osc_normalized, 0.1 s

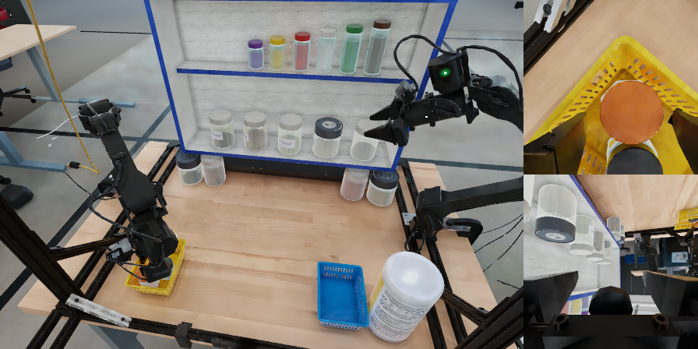R 58 -252 349, 23 83 -50, -96 27 0, 80. L -258 283 71, -22 21 -95, 71 70 0, 57. Camera -604 -89 740, 74 14 -66, 16 -99 -2

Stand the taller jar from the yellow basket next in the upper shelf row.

[0.000, 0.000, 0.000, 0.000, 0.000, 0.000, -1.00, -0.008, 0.008, -0.022, 0.000, 0.000, 0.000, -0.44]
